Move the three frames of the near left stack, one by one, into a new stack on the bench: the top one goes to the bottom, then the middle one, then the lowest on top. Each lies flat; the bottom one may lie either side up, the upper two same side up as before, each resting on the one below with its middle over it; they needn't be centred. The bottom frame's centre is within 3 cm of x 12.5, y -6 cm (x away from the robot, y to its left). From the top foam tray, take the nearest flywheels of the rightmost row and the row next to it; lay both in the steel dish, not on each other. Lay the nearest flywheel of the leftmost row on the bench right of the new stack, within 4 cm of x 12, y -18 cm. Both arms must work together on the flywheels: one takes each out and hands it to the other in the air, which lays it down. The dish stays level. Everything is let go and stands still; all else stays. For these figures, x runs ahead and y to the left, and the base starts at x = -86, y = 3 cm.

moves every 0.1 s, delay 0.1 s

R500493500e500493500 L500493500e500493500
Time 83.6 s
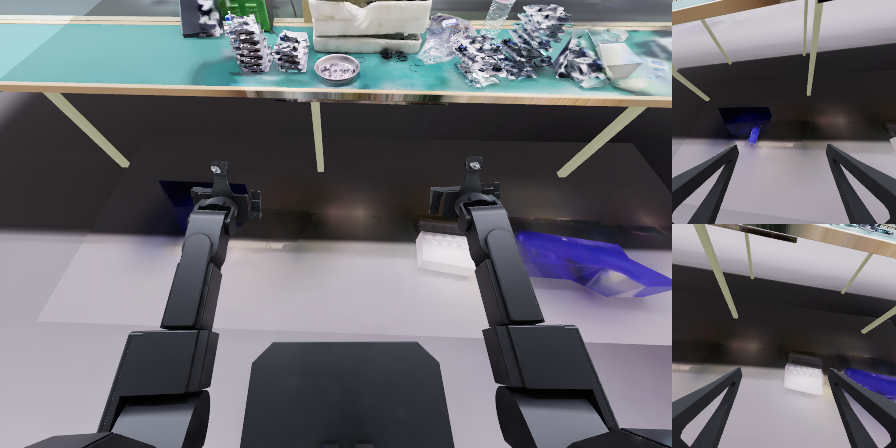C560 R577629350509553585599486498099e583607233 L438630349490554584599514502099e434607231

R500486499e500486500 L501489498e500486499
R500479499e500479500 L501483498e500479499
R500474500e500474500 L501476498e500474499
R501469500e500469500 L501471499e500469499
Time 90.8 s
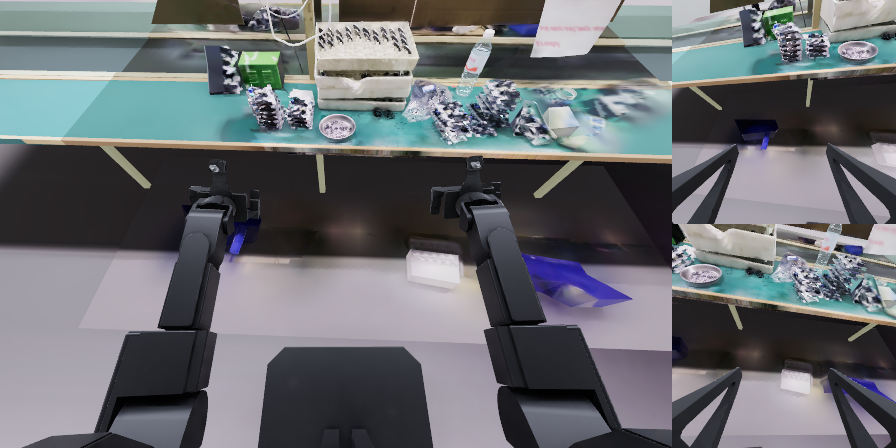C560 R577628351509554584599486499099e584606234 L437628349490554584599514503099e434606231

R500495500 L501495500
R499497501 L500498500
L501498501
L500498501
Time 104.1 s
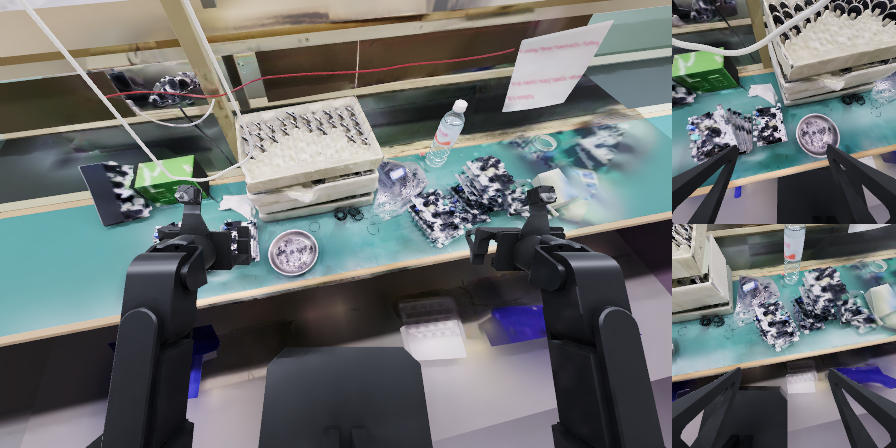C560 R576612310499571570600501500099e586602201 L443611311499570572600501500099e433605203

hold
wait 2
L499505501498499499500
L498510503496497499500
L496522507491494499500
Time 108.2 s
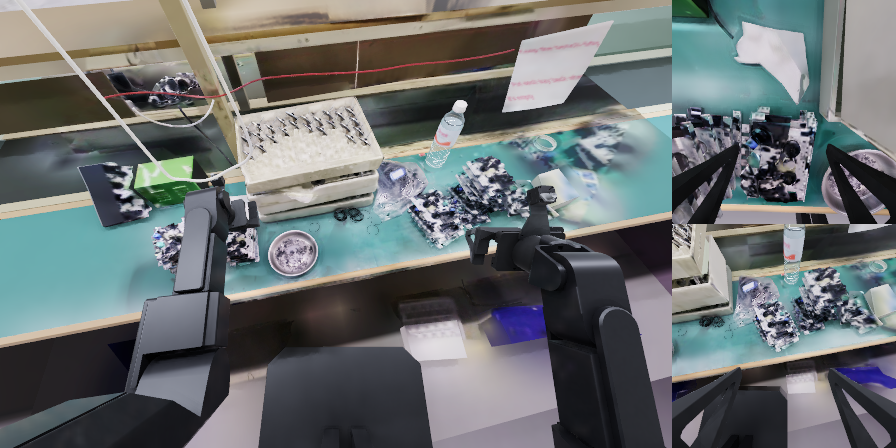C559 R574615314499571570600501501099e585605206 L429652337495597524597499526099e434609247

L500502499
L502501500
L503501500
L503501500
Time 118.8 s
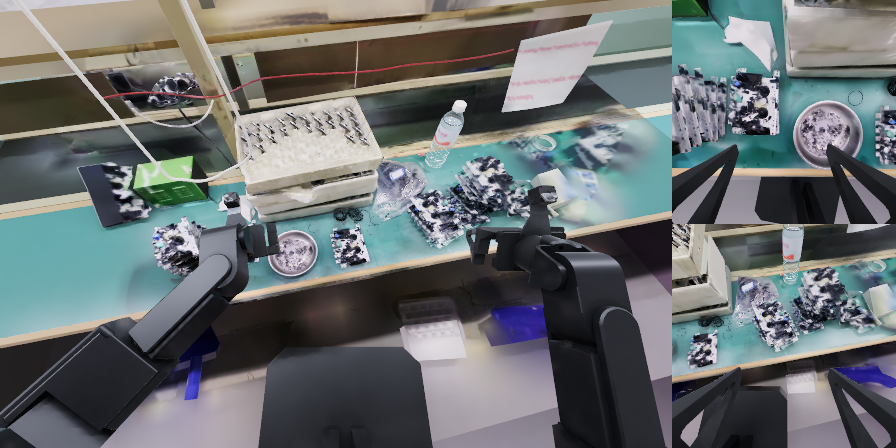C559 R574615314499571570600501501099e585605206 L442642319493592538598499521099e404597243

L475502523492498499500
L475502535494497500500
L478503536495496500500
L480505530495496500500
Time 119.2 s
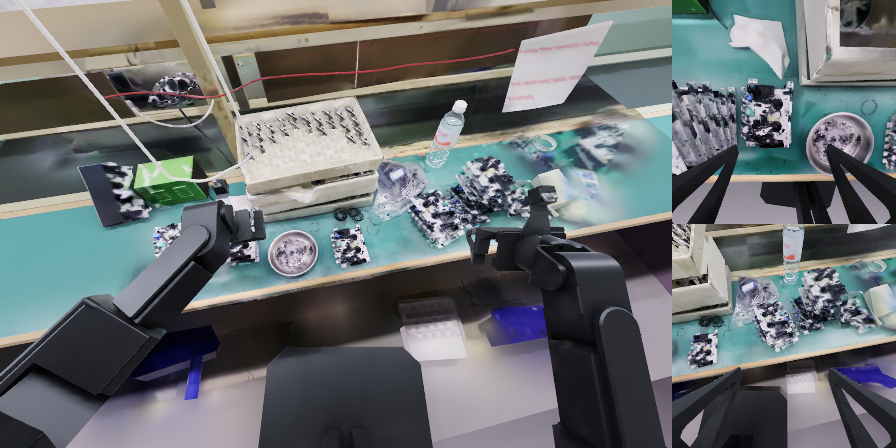C559 R574615314499571570600501501099e585605206 L436642328495595530598499521099e401594248

L487505520496497499500
L489503514497498500500
L496503506e498494509
L499502503e498495506
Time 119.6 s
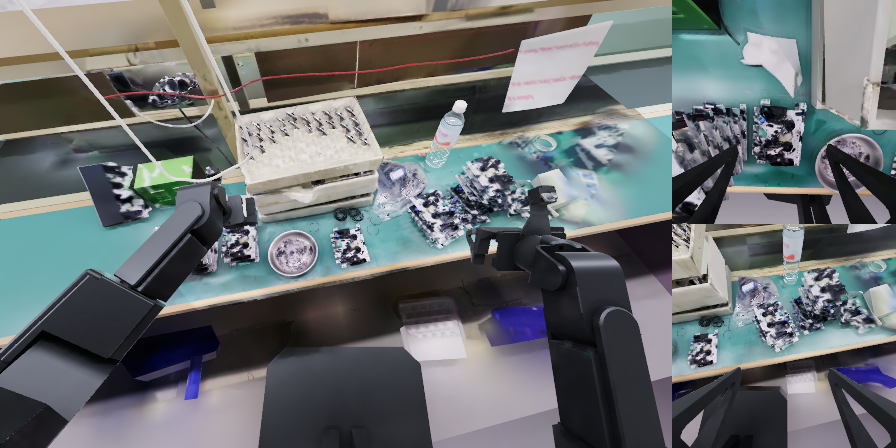C559 R574615314499571570600501501099e585605206 L431643335495597524597499524099e401591255

hold
L498500499
L498500499
L498500500
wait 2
L498504500
L497507501
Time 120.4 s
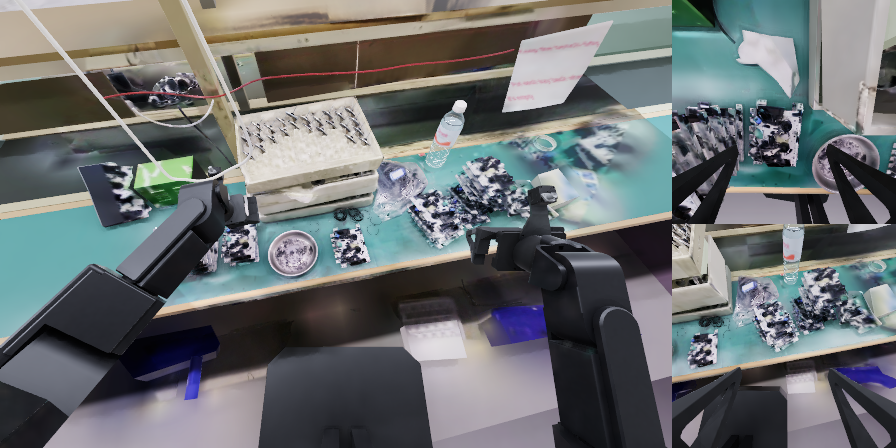C559 R574615314499571570600501501099e585605206 L432644336495597524597499524099e401591256

L496515502499499500500
L497519502
L499515501
L503512501
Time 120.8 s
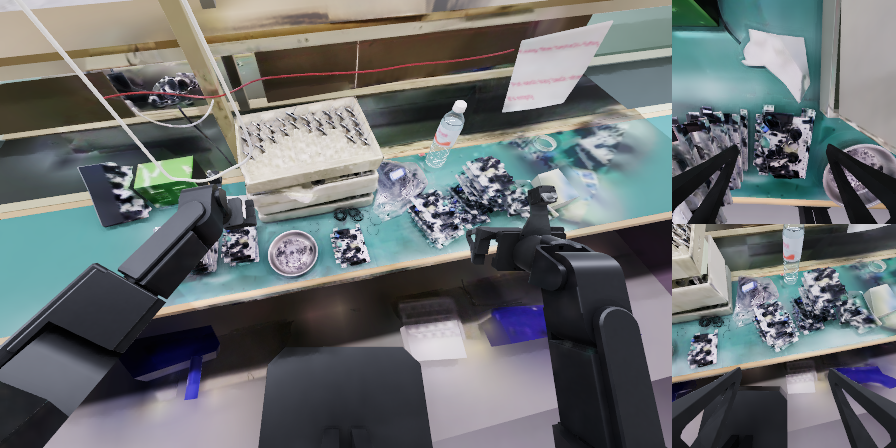C559 R574615314499571570600501501099e585605206 L427649336492597524597502525099e401591257

L506512503500499498500
L505512502
L505510502
L504507502
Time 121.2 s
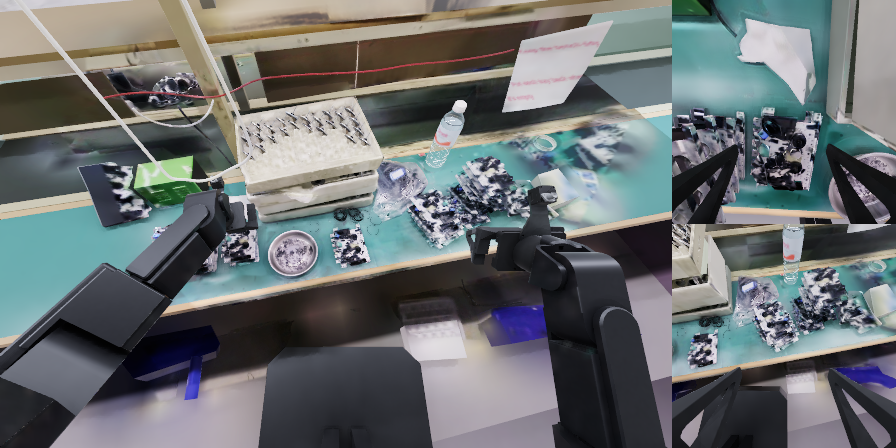C559 R574615314499571570600501501099e585605206 L427653337492597524597502525099e403592257

L505507502
L506507502
L506507502
L506506502
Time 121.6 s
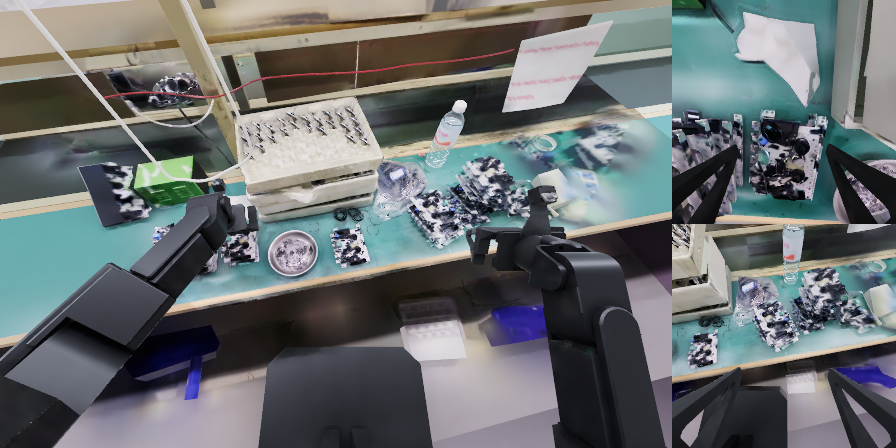C559 R574615314499571570600501501099e585605206 L427656337492597524597502525099e404592257

L505503502
L506501502
L506499502
L506499503
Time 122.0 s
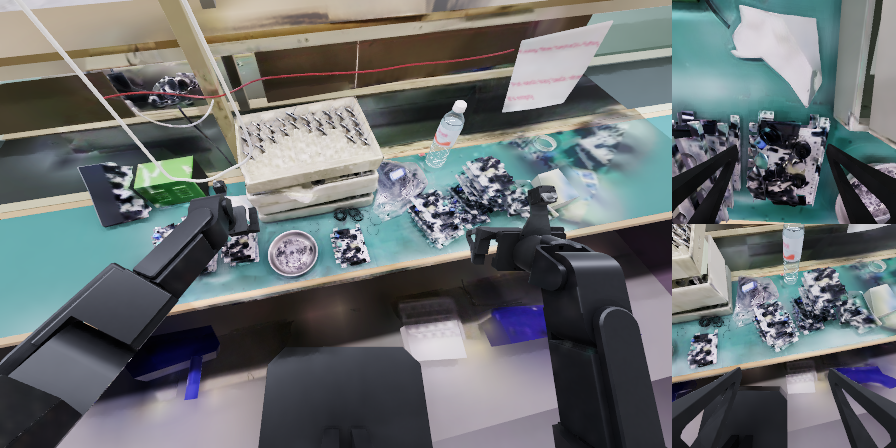C559 R574615314499571570600501501099e585605206 L427658337492597523597502525099e404593257

L506499503
L506499502
L505498502
L502498501
L501498501
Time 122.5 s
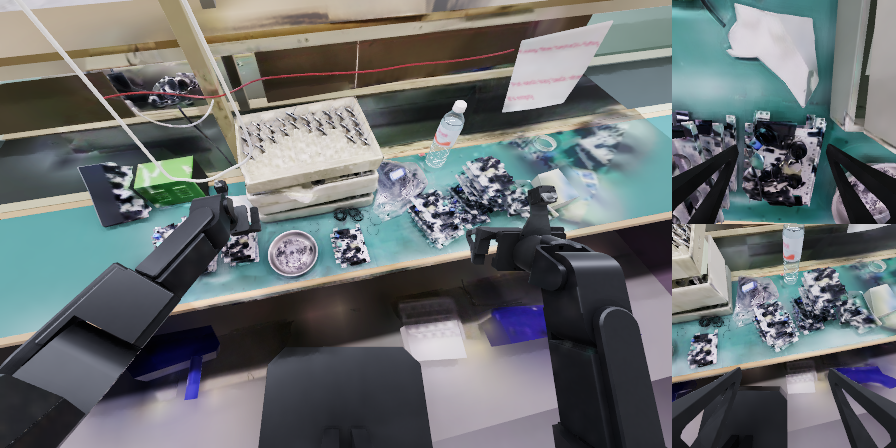C559 R574615314499571570600501501099e585605206 L428658337493597523597501526099e405593257

L502499501
L502499501
hold
hold
hold
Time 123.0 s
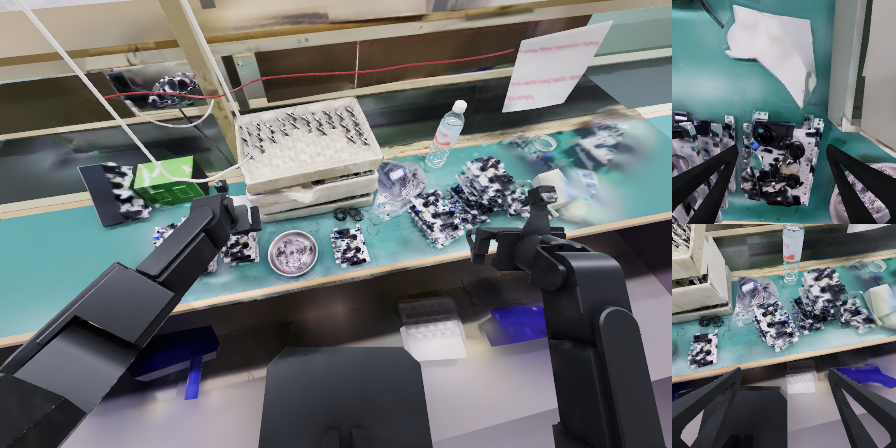C559 R574615314499571570600501501099e585605206 L429658338494597524597500525099e405593257

L499499500500500500461
L500499500500500500461
L499499500500500500474
L499499500500500500482
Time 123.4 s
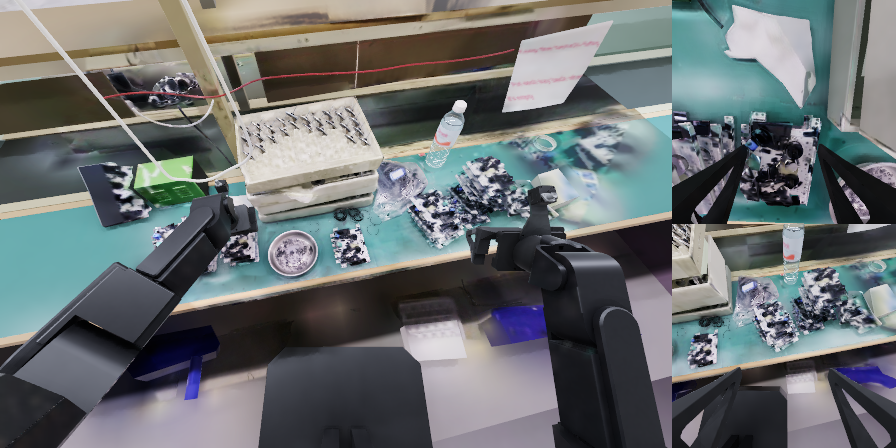C559 R574615314499571570600501501099e585605206 L429658338494597524597500525080e405593257

L499499500500500500482
L499499500500500500482
L499497499
L499494499
L501486496
L504479494
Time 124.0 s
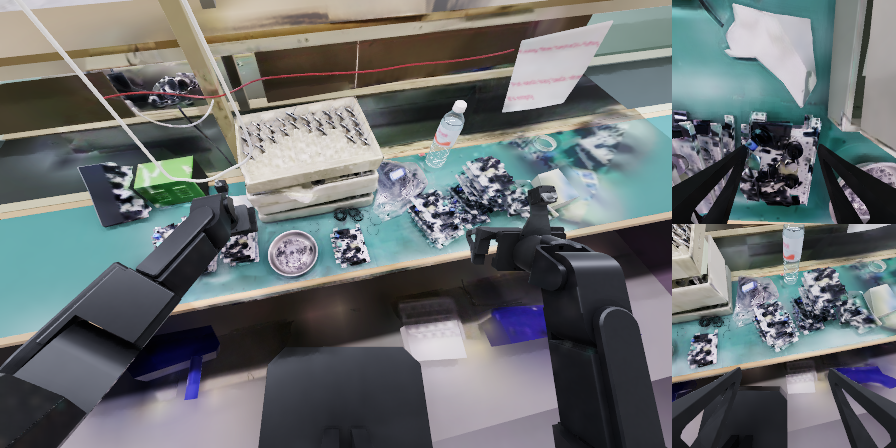C559 R574615314499571570600501501099e585605206 L429657337494597522596500527080e405593257

L509478488
L510482481
L516492469501501501490
L520499462
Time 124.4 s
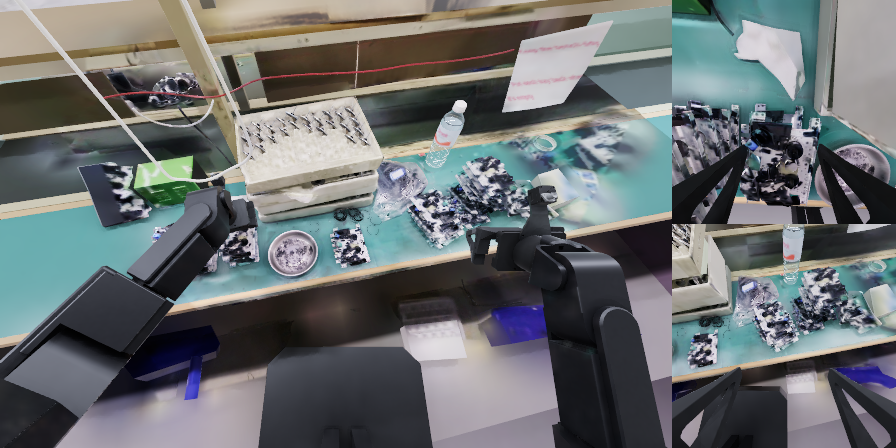C559 R574615314499571570600501501099e585605206 L432648333493596525596499529080e403593254

L520502458499500500490
L516501460499498500490
L512500468500498499490
L511500476
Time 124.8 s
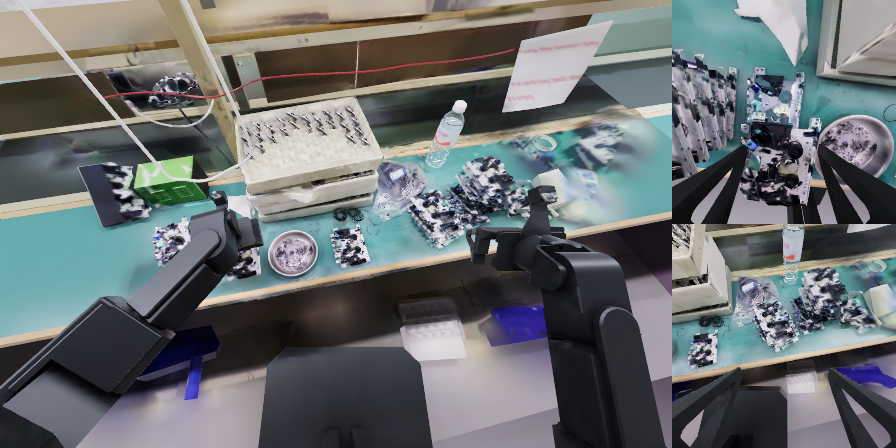C559 R574615314499571570600501501099e585605206 L437649322492597524595500533080e403596247

L507500485e497498494
L504500492e497497499
L502500494
L499499496
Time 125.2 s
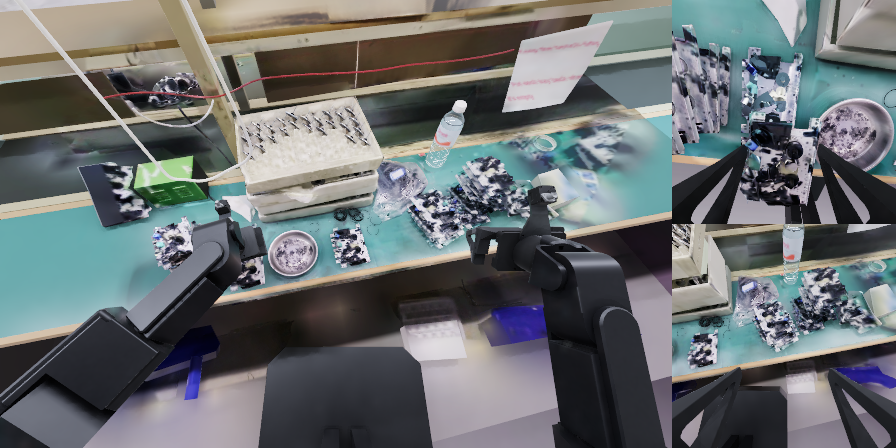C559 R574615314499571570600501501099e585605206 L439649317493597523594499533080e403596245

L500499496
L499499496
L500499497
L500500497
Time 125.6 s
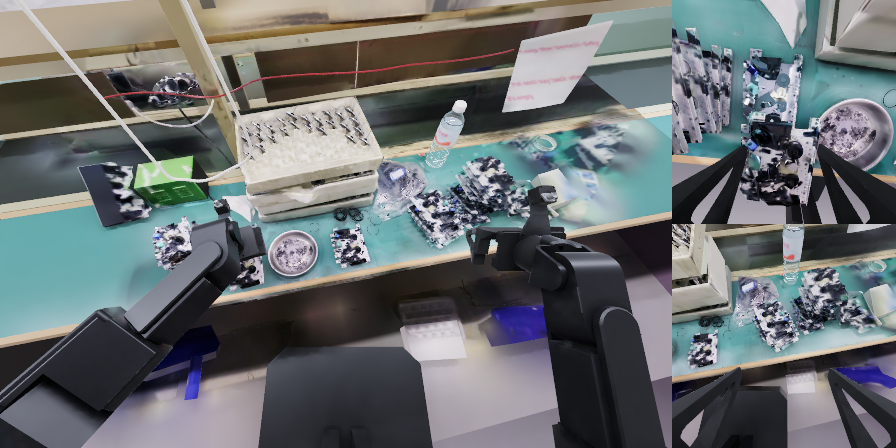C559 R574615314499571570600501501099e585605206 L439649317493597524595499532080e403596245

L501501497
L500501498
L500501498
hold
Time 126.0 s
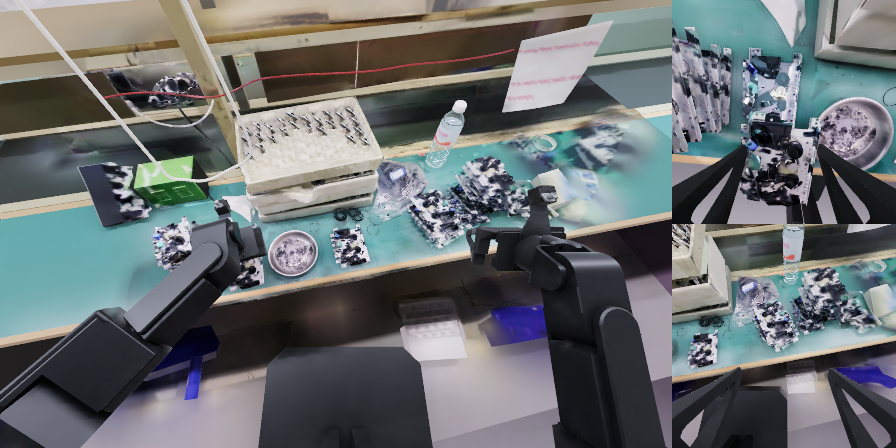C559 R574615314499571570600501501099e585605206 L439649317493597524595499532080e403596244

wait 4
L505499501
L509499503
L523499507
L533499511
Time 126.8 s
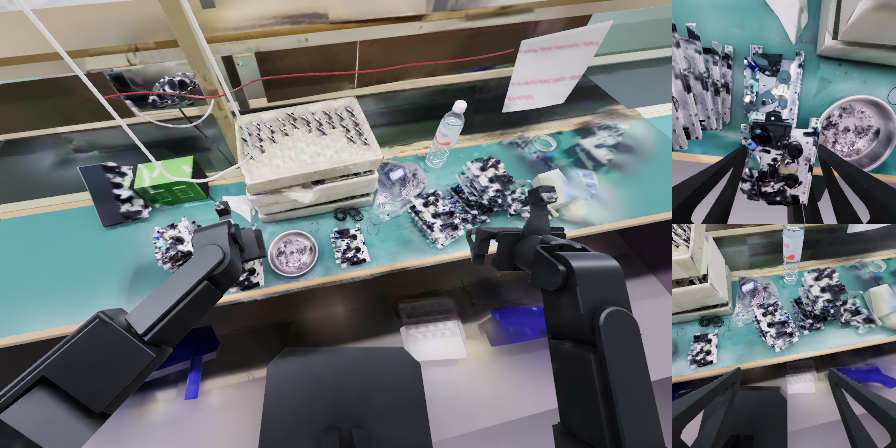C559 R574615314499571570600501501099e585605206 L439649316491597523595501532080e404596245

L552498518
L557497523e538508540
L559499523e542505543
L559500522
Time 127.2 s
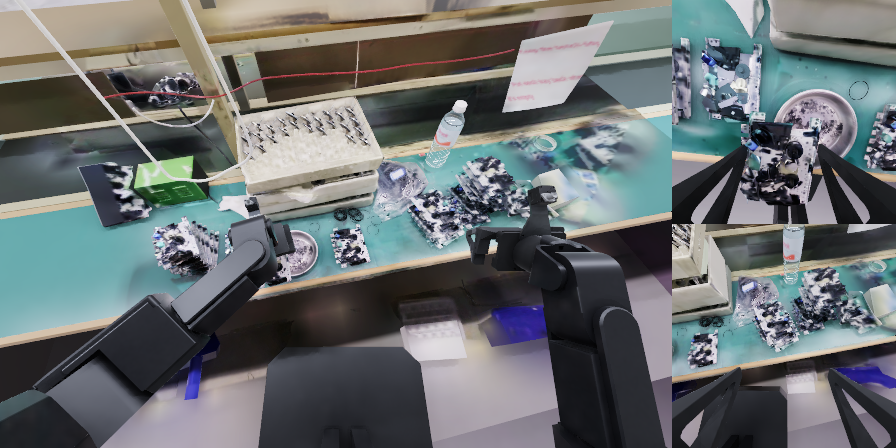C559 R574615314499571570600501501099e585605206 L460649321493597524595499532079e417600256

L560500521
L561501520
L556501521
L552501521
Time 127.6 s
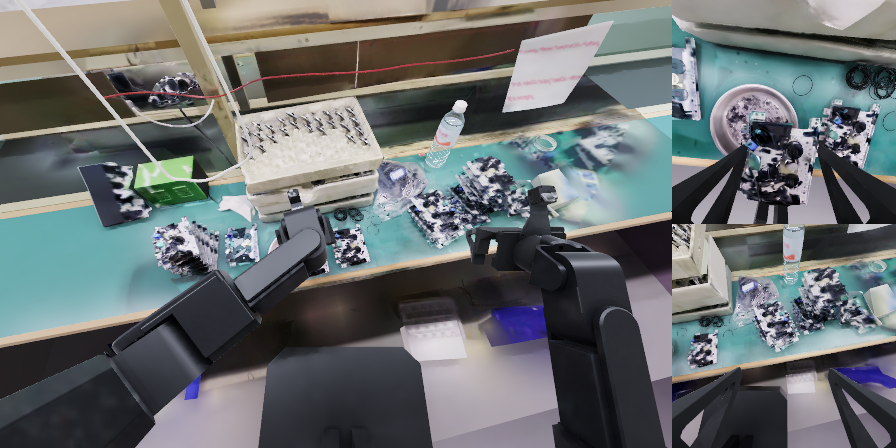C559 R574615314499571570600501501099e585605206 L480650326494597524595499532079e432602266

L545501521
L541502520
L531504518
L524506516e528490516
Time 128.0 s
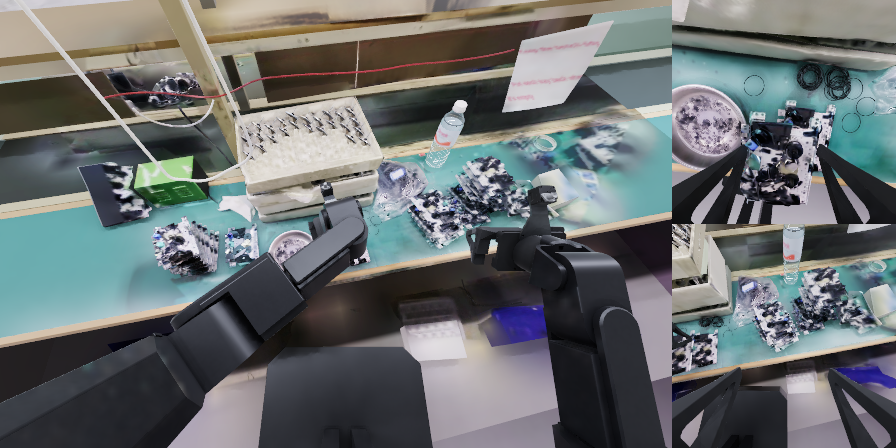C559 R574615314499571570600501501099e585605206 L497651332493597524595499531079e449602272

L514507514e519491513
L507505515
L506506509
L505506506
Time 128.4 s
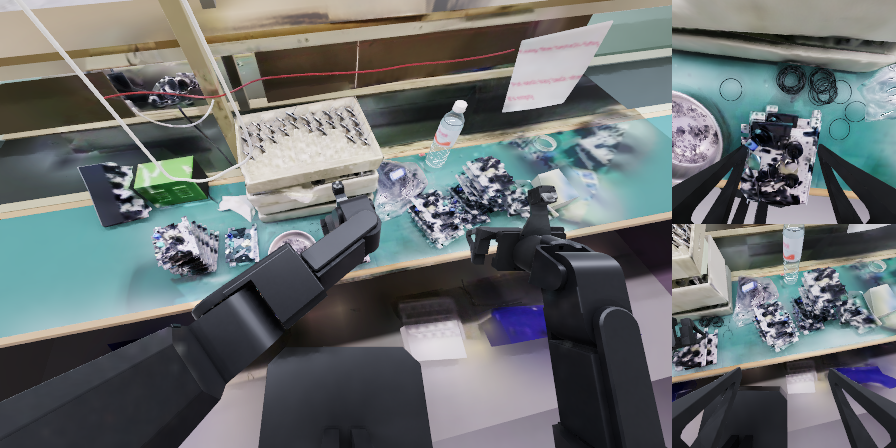C559 R574615314499571570600501501099e585605206 L503656335492597524595500531079e455600275

L503505504
L503504503
L504503501
L505501501
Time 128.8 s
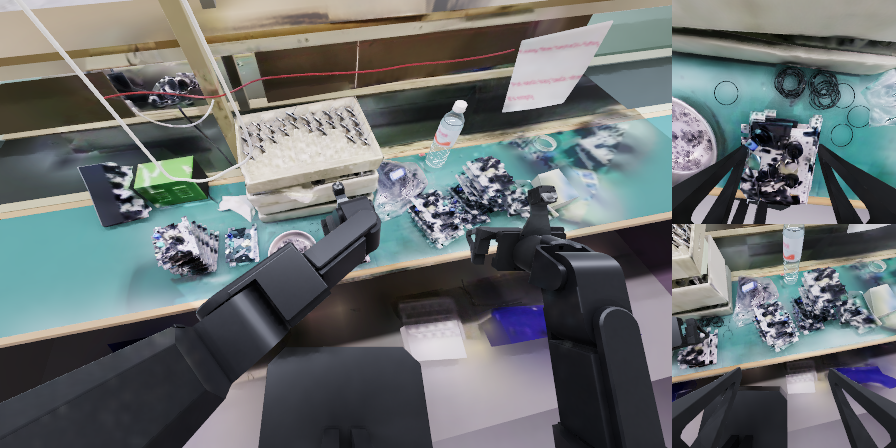C559 R574615314499571570600501501099e585605206 L502657336492597525595500531079e456600275

L505500501e503495507
L505500502e503494508
L503500502
L502500501
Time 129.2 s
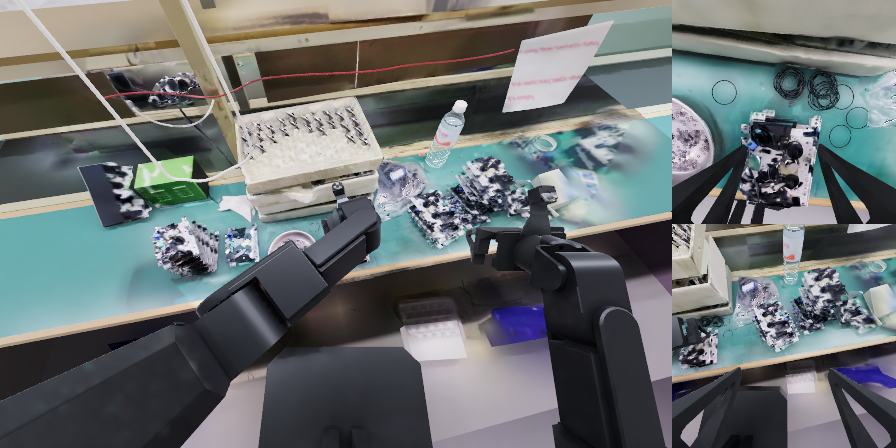C559 R574615314499571570600501501099e585605206 L503657336493597525595499533079e456600276

L502500501
L502500501
L502500501
L502500500
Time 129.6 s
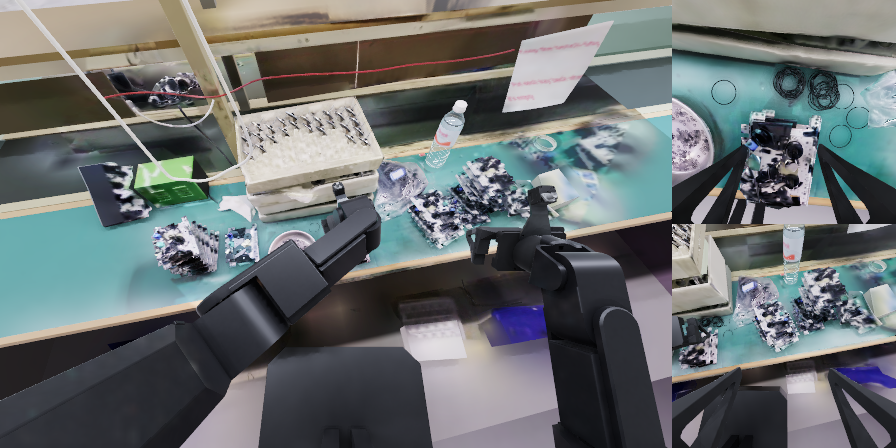C559 R574615314499571570600501501099e585605206 L503658336493597524595499532079e457600276

L502500500
L502500500
L502500500
L502500500
L502500500
L502500500499500500522
L502500500499500500522
L502499500500499500519
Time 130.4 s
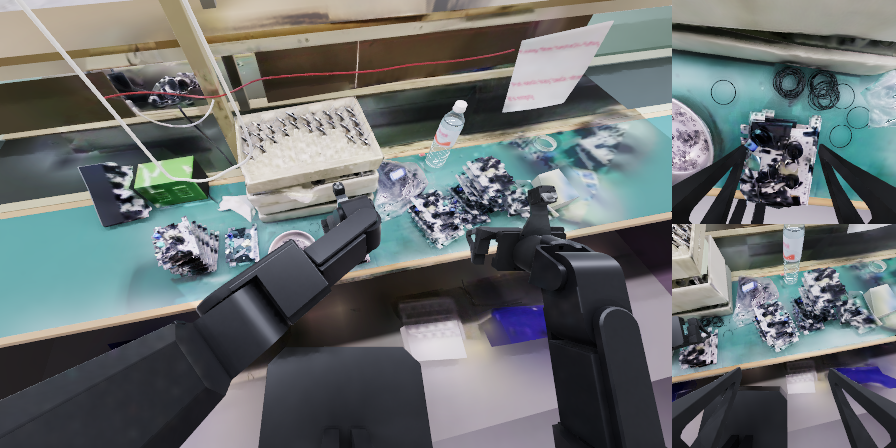C559 R574615314499571570600501501099e585605206 L503658336492597523595500532089e457599276

L502496503
L502496502
L501497502
L500498501
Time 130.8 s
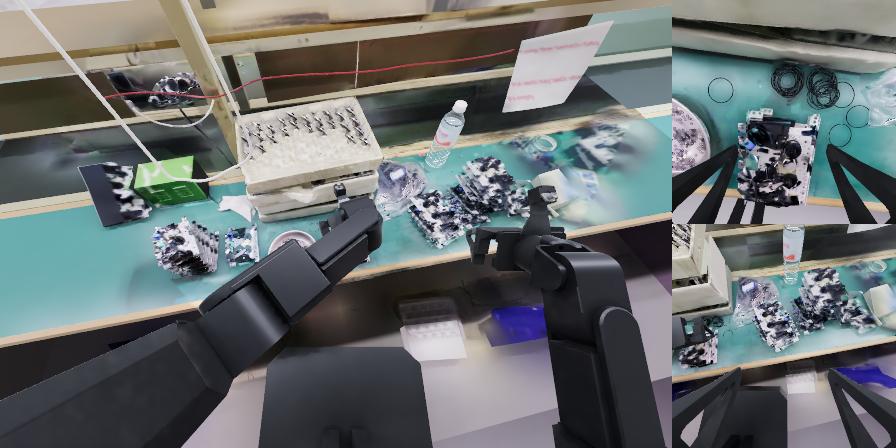C559 R574615314499571570600501501099e585605206 L503658336492597523595500533099e457599276

L500496500
L501492500
L499484498
L498476498503502500500
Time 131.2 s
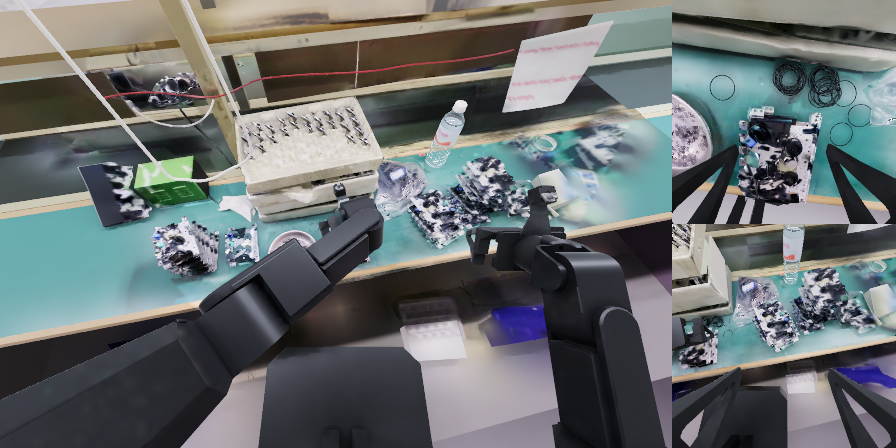C559 R574615314499571570600501501099e585605206 L504657335492597521594501534099e457599277

L492470497509505501500
L480472494512505503500
L471480486514507503500
L467485482515508503500
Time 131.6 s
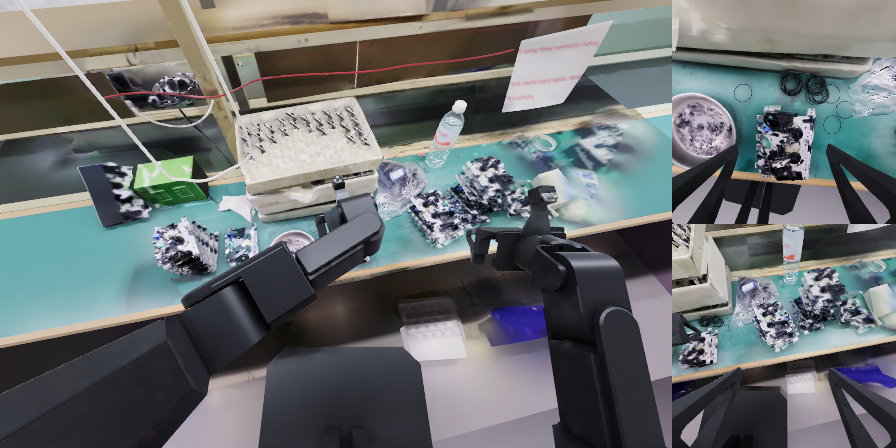C559 R574615314499571570600501501099e585605206 L500646334490594533596500529099e449599277

L458495474510506502500
L453499473505504501500e451511460
L447497479503502500500e451506460
L445499479
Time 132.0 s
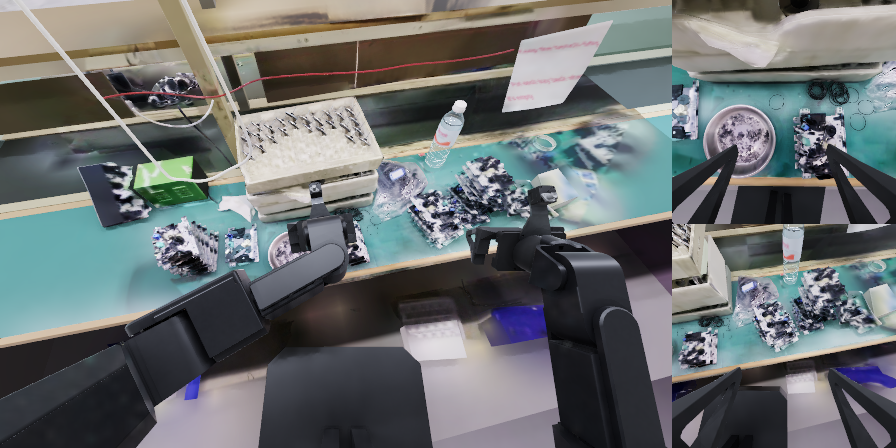C559 R574615314499571570600501501099e585605206 L482643327490588546598500521099e429601266

L441499482
L440497483
L442498482
L443498482498499499500
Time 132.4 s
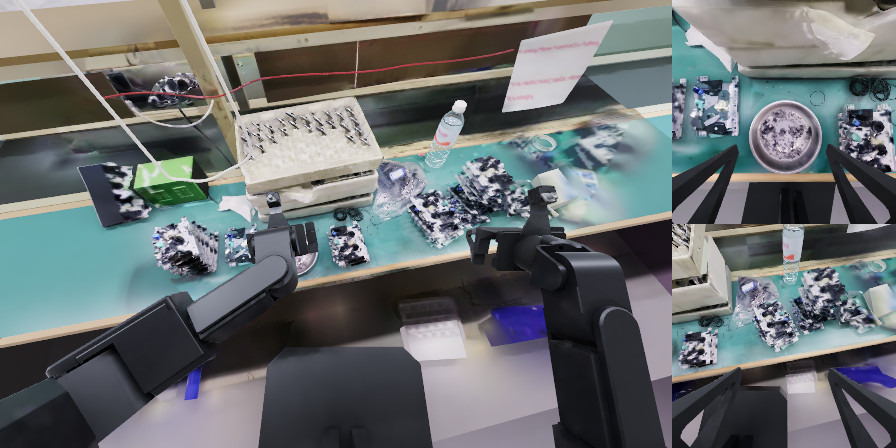C559 R574615314499571570600501501099e585605206 L463643322491588546598500521099e413599255

L446499487495497499500
L449497494494496499500e470484479
L459498504493497499500e480487491
L464502509491496498500
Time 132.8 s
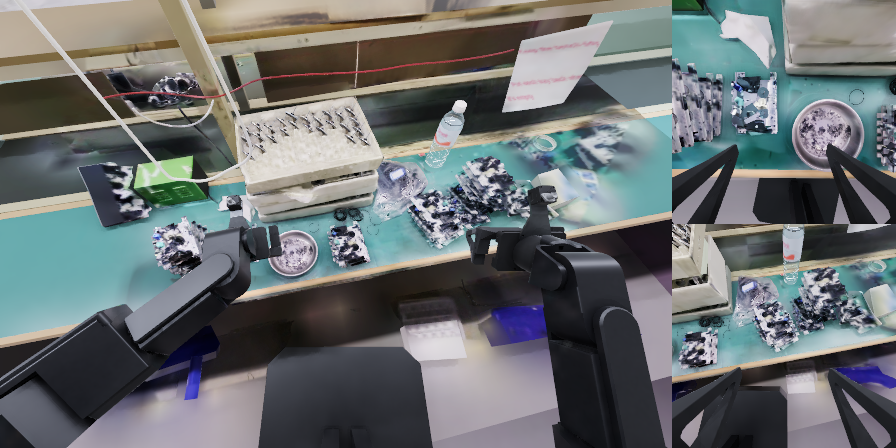C559 R574615314499571570600501501099e585605206 L445643319492591540597498522099e401593248

L469504520492496499500
L467503533495495502500
L470501535496496502500
L474504529495496501500
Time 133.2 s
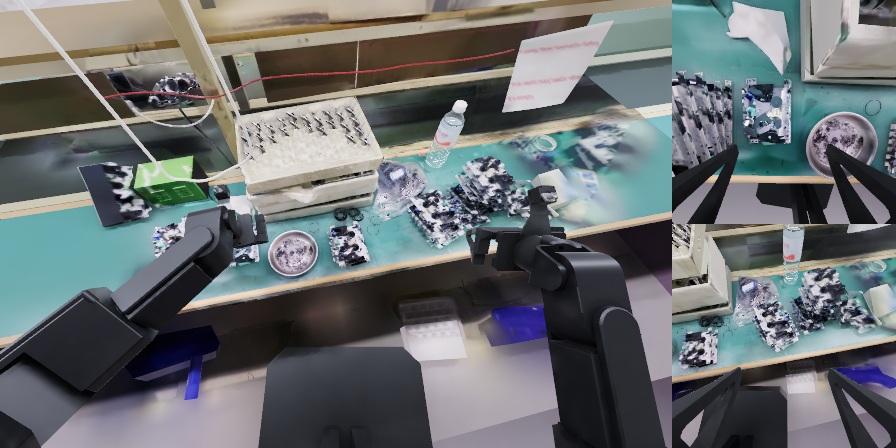C559 R574615314499571570600501501099e585605206 L437645327495595530597498524099e398590252

L480505519496496501500
L484503514497497501500
L491502506
L493500503
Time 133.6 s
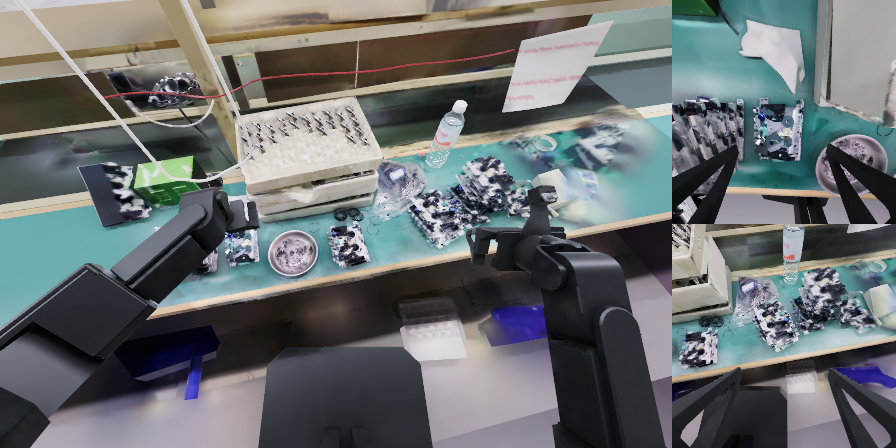C559 R574615314499571570600501501099e585605206 L430646334493597524596500527099e398588258

L496500500
L497500500
L497500500
L497500500
L497500500
L498500500
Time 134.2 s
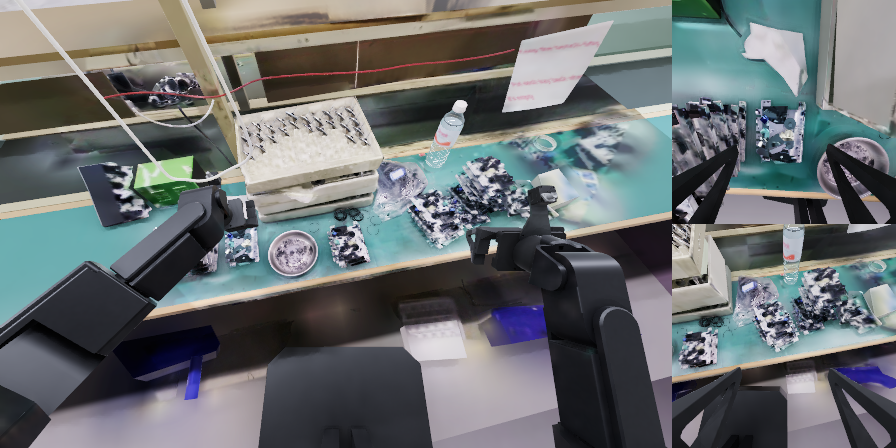C559 R574615314499571570600501501099e585605206 L430646334493597525596500527099e398588258

hold
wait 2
L500504500
L500508501500499500500
L501518502499497500500
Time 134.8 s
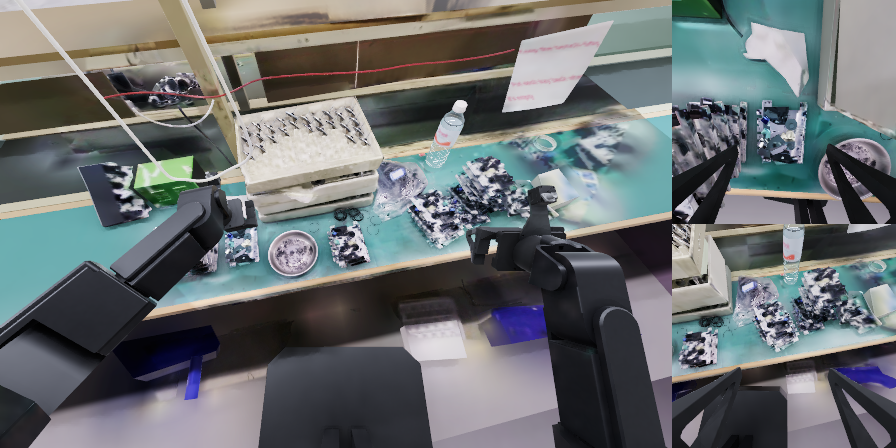C559 R574615314499571570600501501099e585605206 L429647334493597524596500528099e398588258

L504523502499497499500
L503518500
L500515500
L499515501500498500500
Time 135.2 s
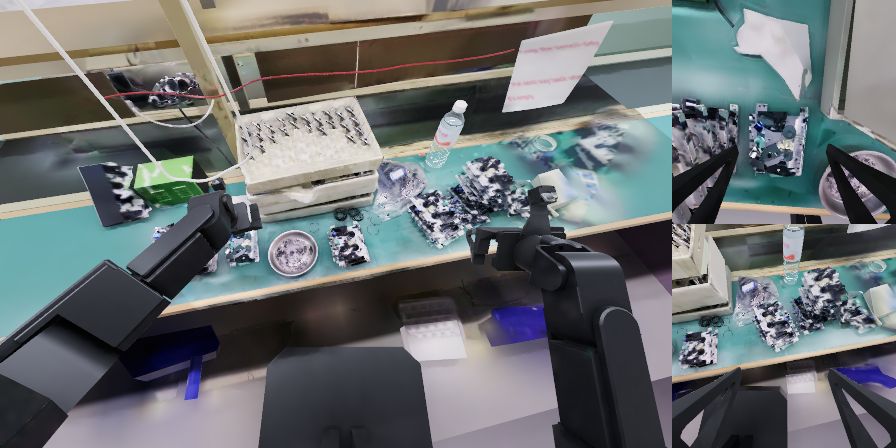C559 R574615314499571570600501501099e585605206 L430653336493597524595500530099e402590259

L501516499
L503513499
L501511499
L500510499
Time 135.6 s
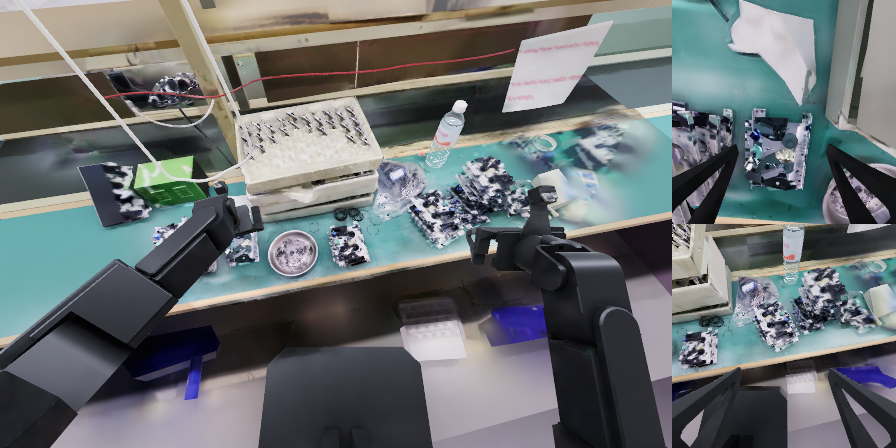C559 R574615314499571570600501501099e585605206 L430658337492597524595500531099e404592259

L501509499
L502507499
L501507499
L502507499
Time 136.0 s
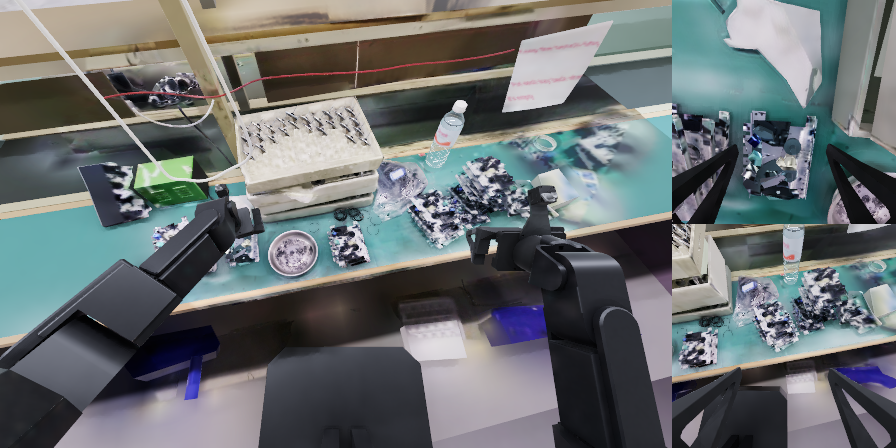C559 R574615314499571570600501501099e585605206 L429661337492597524595500531099e405592259

L502506499
L502503499
L502502499
L502501498
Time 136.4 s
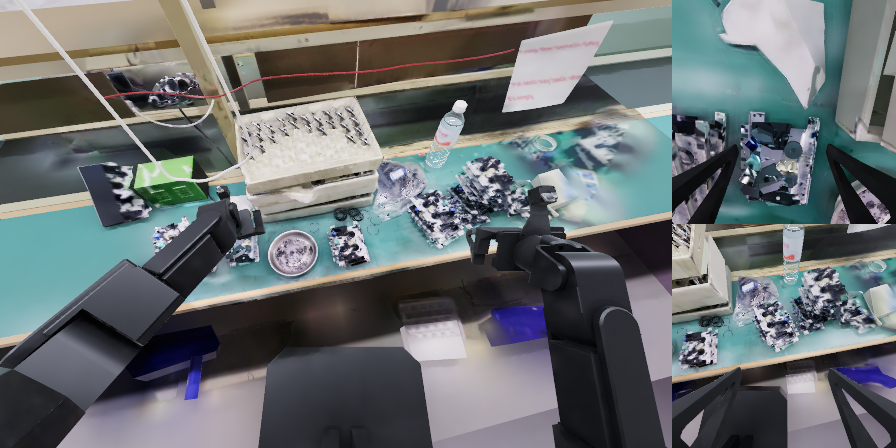C559 R574615314499571570600501501099e585605206 L429662337492597524595500532099e405593260

L502501498
L502500499
L502500500
L502500500
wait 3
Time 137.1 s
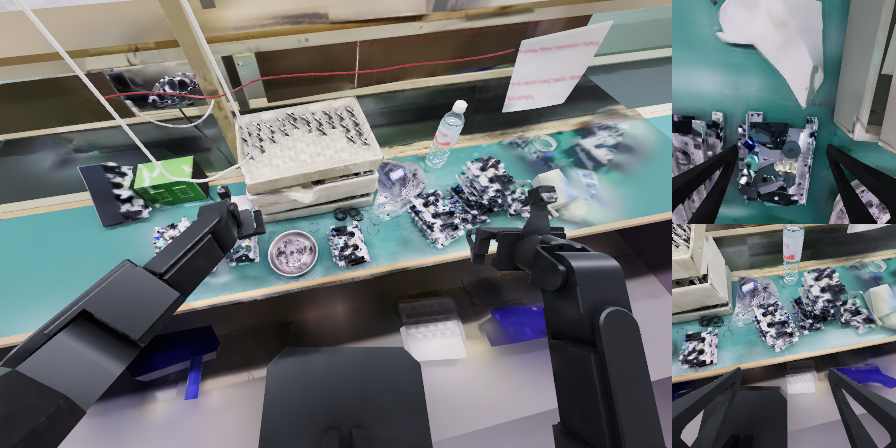C559 R574615314499571570600501501099e585605206 L430662337493597524595500532099e406593260

L500499500500500500461
L500500500500500500461
L500500500500500500475
L500499500500500500482
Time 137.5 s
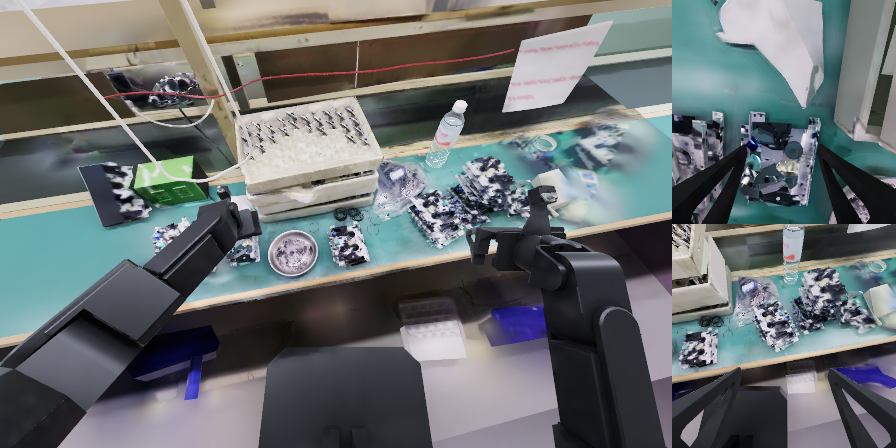C559 R574615314499571570600501501099e585605206 L430662337493597524595499532079e406593260

L500500499500500500482
L500499500500500500482
L500496500
L500494499
L501487497
L502479495
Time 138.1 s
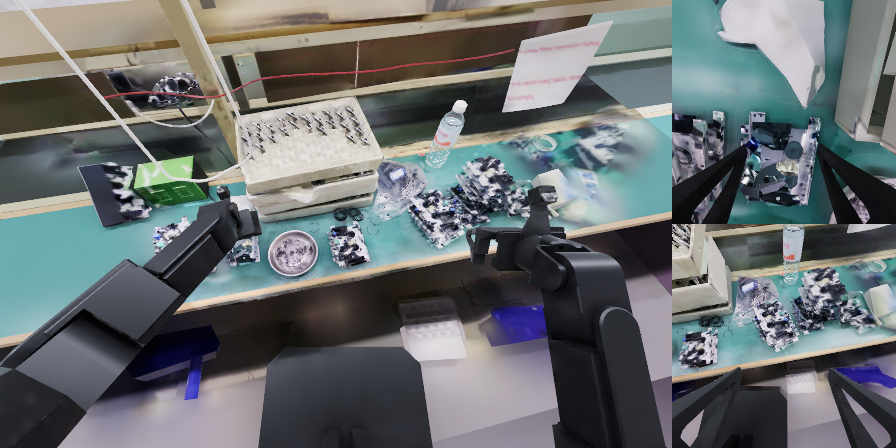C559 R574615314499571570600501501099e585605206 L430662336493597523594500533079e405593259

L509474490502502501490
L508475483502502501490
L514482473501503500490
L517486469501503501490
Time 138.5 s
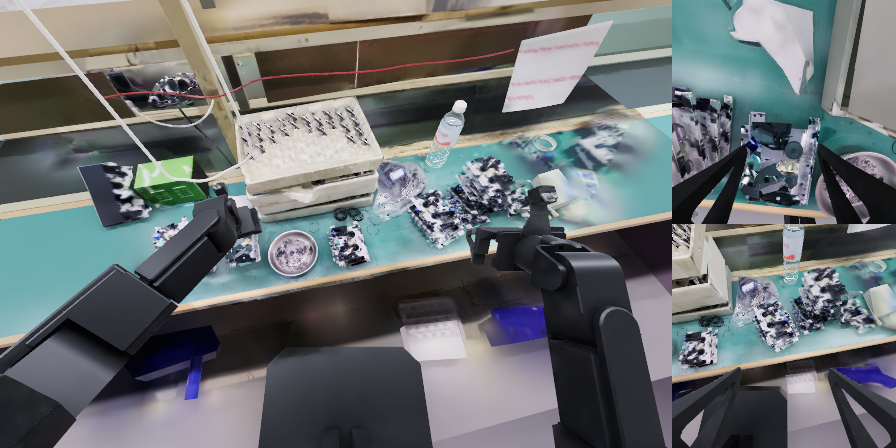C559 R574615314499571570600501501099e585605206 L433654332492597523594499535079e403592257

L516491466501503500490
L514493466501503500490
L508495472
L506496479501503500490
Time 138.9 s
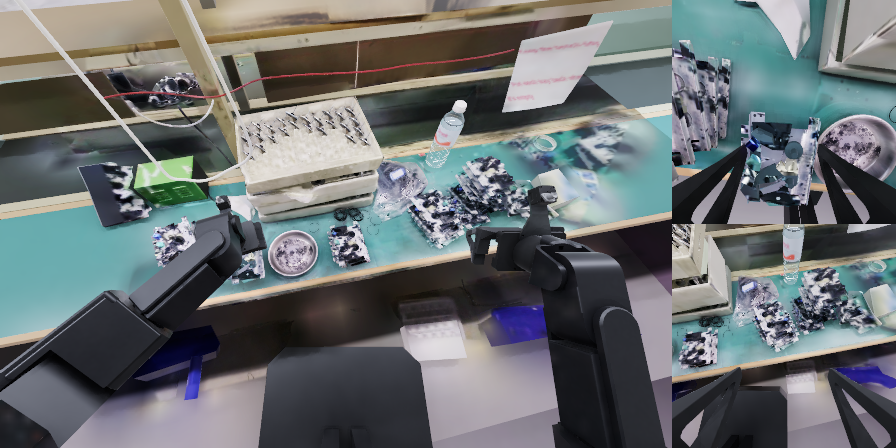C559 R574615314499571570600501501099e585605206 L438652321492597523594499534079e402594250

L503496490
L499497494
L498496498
L498496499
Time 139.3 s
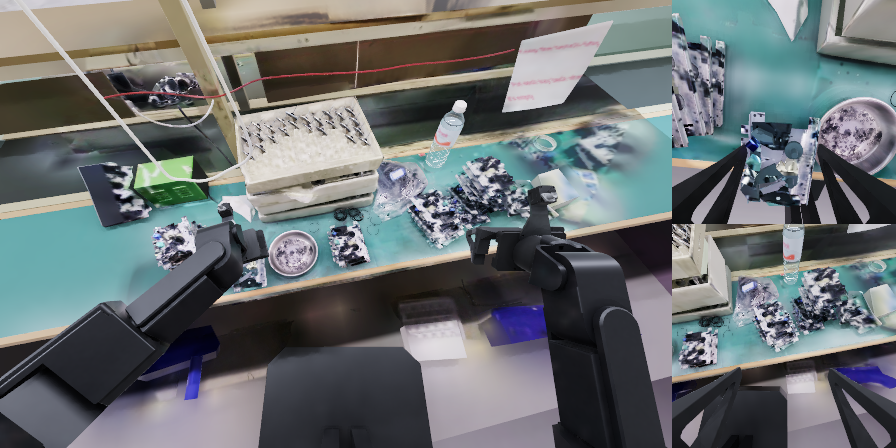C559 R574615314499571570600501501099e585605206 L440652317493597523594499533079e401594247

L498496499
L498496499
L499498498
L500499498
L500500498
